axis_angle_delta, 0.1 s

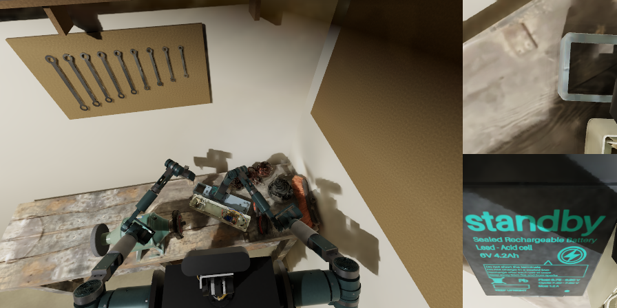R 593 6 95, 16 30 -94, -88 47 0, 80. L 680 200 163, 30 -15 -94, -47 -88 0, 79. Camera -72 -32 1307, 62 -4 -78, -8 -100 -1

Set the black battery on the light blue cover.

right position: -0.2 -0.3 0.8; rotation: -0.01 0.99 0.13 0.1
left gripper: 8.0
